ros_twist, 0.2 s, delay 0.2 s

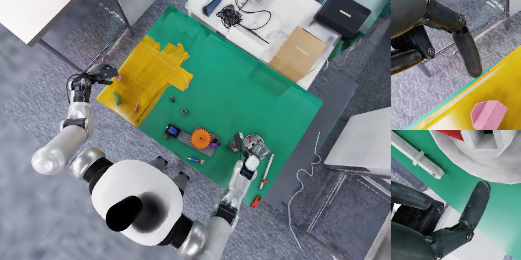R 534 -309 63, 19 -8 -98, 91 -36 20, 61, tips 90 121 71, 57 146 147, 33 96 74, 11 104 76, -12 113 68. L 371 594 81, 22 -31 -92, -90 -42 -8, 55, tips 54 -119 103, 2 -149 153, -10 -96 73, -31 -98 75, -50 -97 68. Camera 291 -68 1117, 11 7 -99, 59 -80 1

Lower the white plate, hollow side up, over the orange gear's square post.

right_twist: {linear: {x: 0.000, y: 0.003, z: -0.003}, angular: {x: 0.00, y: 0.00, z: 0.00}}
right_gripper: {position: 0.067}
right_thumb: {thumb_x: 0.000, thumb_y: 0.000, thumb_z: 0.000}
right_index: {index_x: 0.000, index_y: 0.000, index_z: 0.000}
right_middle: {middle_x: 0.000, middle_y: 0.000, middle_z: 0.000}
right_ring: {ring_x: 0.000, ring_y: 0.000, ring_z: 0.000}
right_little: {little_x: 0.000, little_y: 0.000, little_z: 0.000}
left_twist: {linear: {x: 0.000, y: 0.000, z: 0.000}, angular: {x: 0.00, y: 0.00, z: 0.00}}
left_gripper: {position: 0.058}
left_thumb: {thumb_x: 0.000, thumb_y: 0.000, thumb_z: 0.000}
left_index: {index_x: 0.000, index_y: 0.000, index_z: 0.000}
left_middle: {middle_x: 0.000, middle_y: 0.000, middle_z: 0.000}
left_ring: {ring_x: 0.000, ring_y: 0.000, ring_z: 0.000}
left_little: {little_x: 0.000, little_y: 0.000, little_z: 0.000}
